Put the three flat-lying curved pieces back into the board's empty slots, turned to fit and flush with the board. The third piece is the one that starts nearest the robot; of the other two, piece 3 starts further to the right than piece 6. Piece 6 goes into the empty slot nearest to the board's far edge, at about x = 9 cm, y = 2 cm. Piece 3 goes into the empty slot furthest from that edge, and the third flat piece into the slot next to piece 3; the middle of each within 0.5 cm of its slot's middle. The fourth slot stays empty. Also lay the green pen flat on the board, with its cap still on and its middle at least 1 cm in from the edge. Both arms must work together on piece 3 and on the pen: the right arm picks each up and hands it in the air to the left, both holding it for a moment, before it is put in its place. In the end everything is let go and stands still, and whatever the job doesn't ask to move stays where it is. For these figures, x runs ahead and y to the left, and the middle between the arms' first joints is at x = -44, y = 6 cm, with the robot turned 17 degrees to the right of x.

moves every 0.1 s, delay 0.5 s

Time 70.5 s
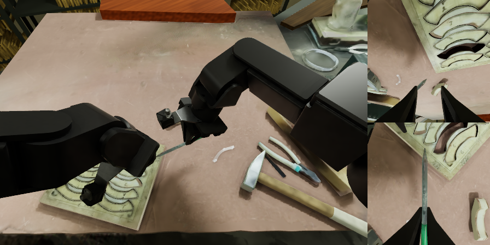C554 R500604310467593483455500589007e562542269 L479597298522594525421502561034e409515253

R497500498 L504505508501504500500e497517507
R497501498 L506504504
R498500499 L501500504
L501499503
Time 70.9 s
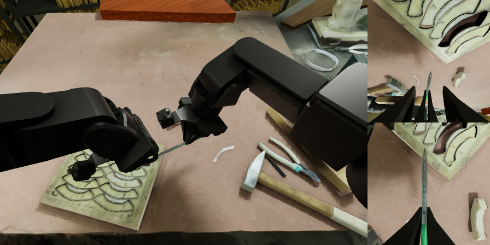C554 R500604310467593484455500589007e562543269 L481595299532593518448501586038e405519253

L500499503
L500499502
L500499502
L501499502
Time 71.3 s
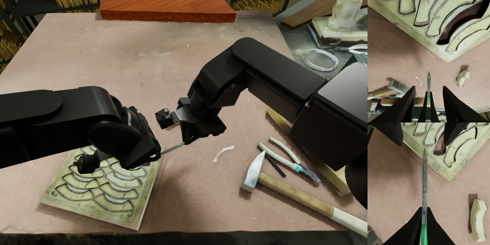C554 R500604310467593483455500589007e561543269 L482597301533593517454501589038e404524255

L501499502
hold
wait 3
L502502500
L503504501
